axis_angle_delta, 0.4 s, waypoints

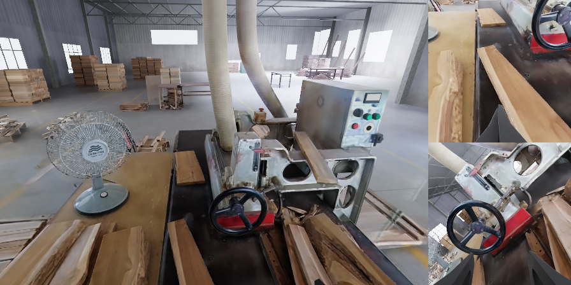R 493 -221 206, 99 4 9, 10 -70 -71, 52. L 475 180 197, 96 -4 -26, -4 -100 0, 0. Base. Head 0 22. Camera 146 58 743, 93 -1 -38, -1 -100 0

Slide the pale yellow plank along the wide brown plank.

right position: 0.0 0.0 0.0; rotation: -0.44 -0.59 0.68 0.1
left position: 0.0 0.0 0.0
base: 2.0 0.0 -0.2
